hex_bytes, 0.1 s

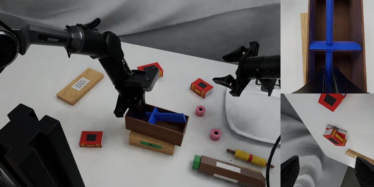R 242 449 534, -54 58 61, -45 41 -79, 71. L 5 521 438, 41 90 -17, -37 -1 -93, 8. Camera 616, 0 72 70, 100 0 0

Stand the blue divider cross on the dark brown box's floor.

8008008008008008004A37CE8198297E97DD809C5D
